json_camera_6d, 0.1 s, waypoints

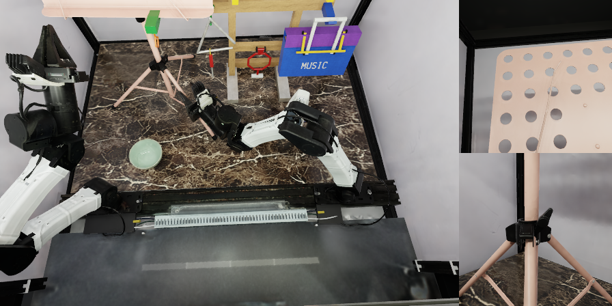R -138 -206 817, -66 -74 10, 74 -63 25, 44. L -349 -233 486, 4 -94 -33, 100 1 8, 0. Camera 878, -1 -38 -92
{"right": {"position": [-0.138, -0.206, 0.817], "rotation": [0.122, -0.242, -0.963, 0.737, -0.627, 0.251], "gripper": 0.044}, "left": {"position": [-0.349, -0.233, 0.486], "rotation": [0.068, 0.334, -0.940, 0.997, 0.013, 0.076], "gripper": 0.000}}

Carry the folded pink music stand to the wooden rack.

{"right": {"position": [-0.148, -0.205, 0.815], "rotation": [0.129, -0.233, -0.964, 0.735, -0.630, 0.251], "gripper": 0.045}, "left": {"position": [-0.356, -0.238, 0.489], "rotation": [0.010, 0.329, -0.944, 1.000, -0.030, 0.000], "gripper": 0.000}}
